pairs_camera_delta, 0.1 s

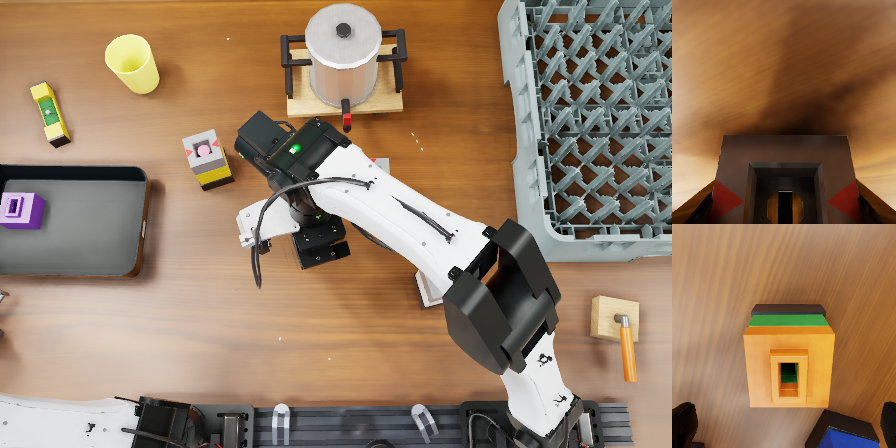R -35 8 829, -3 32 95, -33 -90 30, 91. L -553 163 868, 26 -16 95, -87 -47 15, 53. Camera 898, -1 -30 -95

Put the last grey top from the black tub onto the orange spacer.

R: position x=+0 y=+0 z=+0 grip=+1 | L: position x=-2 y=+0 z=-1 grip=-10
